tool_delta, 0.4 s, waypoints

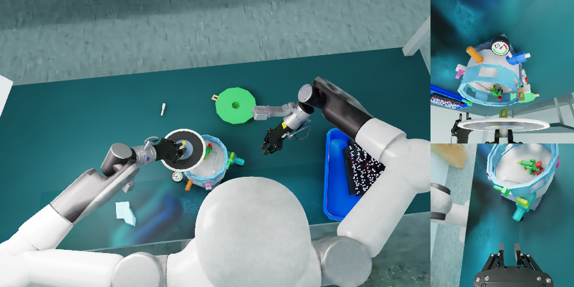R 163 1077 394, -51 77 -37, -15 34 93, 20. L -128 1008 372, 58 71 40, -62 7 78, 15. Camera 1260, -1 93 36, 100 1 0

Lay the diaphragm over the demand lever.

R500500500500500500501 L483462527511499521485
